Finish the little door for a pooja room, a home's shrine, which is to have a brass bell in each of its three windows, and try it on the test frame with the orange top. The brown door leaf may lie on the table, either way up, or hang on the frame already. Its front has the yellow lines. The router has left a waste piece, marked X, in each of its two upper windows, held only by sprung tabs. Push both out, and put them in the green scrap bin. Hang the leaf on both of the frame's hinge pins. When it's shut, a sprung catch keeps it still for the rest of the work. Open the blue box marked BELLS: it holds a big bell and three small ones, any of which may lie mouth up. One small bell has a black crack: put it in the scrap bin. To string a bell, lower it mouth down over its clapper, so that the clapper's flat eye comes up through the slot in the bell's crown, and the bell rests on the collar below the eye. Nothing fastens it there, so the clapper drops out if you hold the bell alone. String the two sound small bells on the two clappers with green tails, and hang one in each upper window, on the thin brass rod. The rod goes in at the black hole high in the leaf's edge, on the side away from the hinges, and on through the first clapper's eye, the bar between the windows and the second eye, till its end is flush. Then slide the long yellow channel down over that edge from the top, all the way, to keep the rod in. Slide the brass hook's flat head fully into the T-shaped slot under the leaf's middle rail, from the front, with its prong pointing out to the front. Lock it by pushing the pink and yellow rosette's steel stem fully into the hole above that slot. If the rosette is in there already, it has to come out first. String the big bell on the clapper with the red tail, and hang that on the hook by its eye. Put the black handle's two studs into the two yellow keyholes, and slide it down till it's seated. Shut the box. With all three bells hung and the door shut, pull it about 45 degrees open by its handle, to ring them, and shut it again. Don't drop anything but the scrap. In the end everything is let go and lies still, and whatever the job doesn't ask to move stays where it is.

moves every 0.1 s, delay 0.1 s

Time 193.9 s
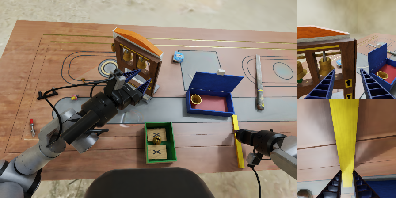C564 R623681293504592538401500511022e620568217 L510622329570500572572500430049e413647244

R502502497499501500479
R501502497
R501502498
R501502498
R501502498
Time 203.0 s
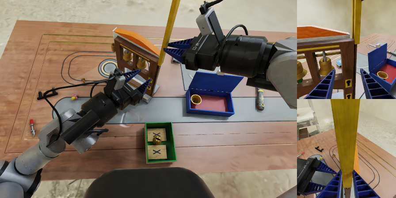C564 R523591333422537550553500585022e615583249 L510622329570500572572500430049e413647244

hold
R499512500
R499525500
R500533499
R501536499
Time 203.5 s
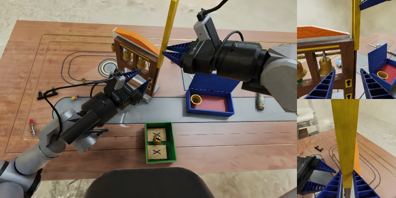C564 R522598333421536550553499585022e616585247 L510622329570500572572500430049e413647244

R501537499
R501537500
R500536499
R500536499
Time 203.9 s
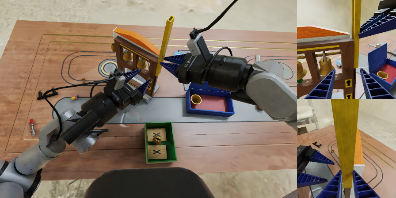C564 R523610333421536550553499585022e617589246 L510622329570500572572500430049e413647244

R500536499
R500538499
R500538499
R500537499
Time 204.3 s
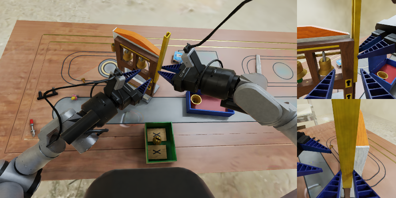C564 R523622333421536550553499585022e618593246 L510622329570500572572500430049e413647244

R500537499
R500537498
R501535498
R501531499
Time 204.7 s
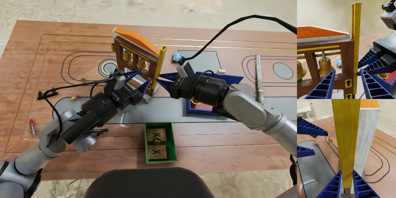C564 R522636333421536550553499585022e618599246 L510622329570500572572500430049e413647244

R501524499
R501520499
R500518499
R500517499
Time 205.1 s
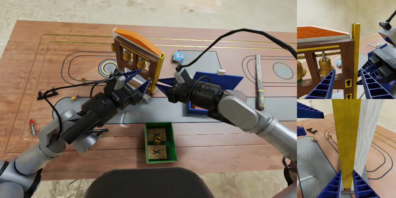C564 R522643333421536550553499585022e617603246 L510622329570500572572500430049e413647244

R500514499
R501512499
R501511499
R500512499
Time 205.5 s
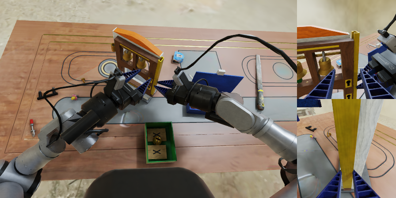C564 R523646334421537550553499585022e617605247 L510622329570500572572500430049e413647244

R500512499
R501510499
R501507499
R500504499
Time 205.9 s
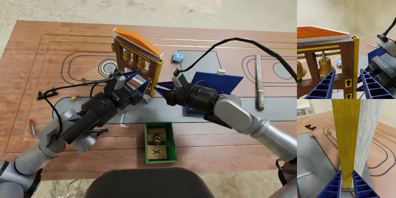C564 R522649334421537550553499585022e617606247 L510622329570500572572500430049e413647244

R500504499
R501504499
R501504499
R500503499
R500503499
R500503499
R500504499
R500504499
R500503499
R500503499
R500504499
R500505499
R501505499
R501505499499501500514
R500504499499501500512
R500504498499500499510
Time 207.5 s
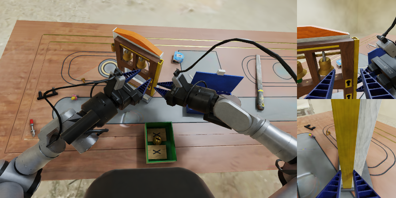C564 R523649334422536550554500584032e617607247 L510622329570500572572500430049e413647244

R500504498
R500504498
R500504498
R500504498
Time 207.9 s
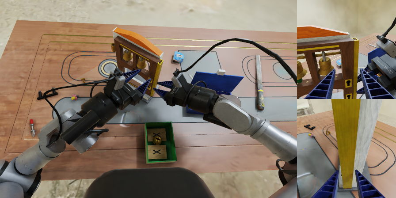C564 R522649334422537550554500584032e617606247 L510622329570500572572500430049e412646244

R501504498
R501504498
R500504499
R500504499
R500504498
R500504498
R500504498
R501504499
R501504499
R501504499
R501504499
R501504499
R505501496 L488508504496499503500
R510499493 L475516507491499506500
R511494493 L469517510490499507500
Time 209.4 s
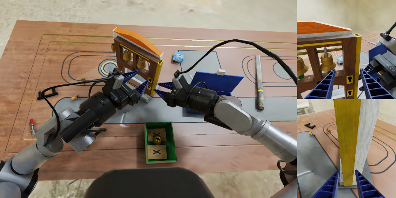C564 R524650332422537550554500584032e617606245 L507624330570505572572499430049e410644244

R511494493 L470516510491499508492
R511494493 L470517510491498508492
R511495493 L470517510491498508500
R506497496 L469518510490498508500
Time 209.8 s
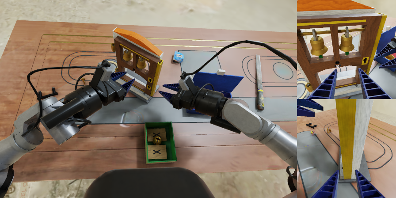C564 R529647329422537550554500584032e620604241 L493633334567525570573496432042e398630245

R501499498 L469519510490499508500
L470519510491499508500
L470518510491498508492e494483502
L469519510490498508492
